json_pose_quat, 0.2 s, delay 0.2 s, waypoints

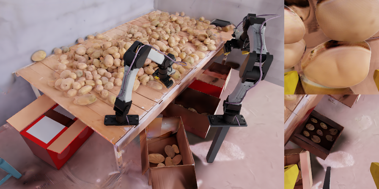R 269 -360 750, 44 -2 -90, -1 -100 2, 94. L 326 44 487, 36 -8 -93, -72 -66 -22, 94. Camera -747 198 1325, 75 -1 -66, -1 -100 0
{"right": {"position": [0.269, -0.360, 0.750], "rotation": [0.010, 0.974, -0.002, 0.228], "gripper": 0.094}, "left": {"position": [0.326, 0.044, 0.487], "rotation": [0.039, -0.892, 0.412, -0.182], "gripper": 0.094}}

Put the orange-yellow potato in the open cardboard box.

{"left": {"position": [0.331, 0.047, 0.472], "rotation": [0.040, -0.894, 0.412, -0.172]}}
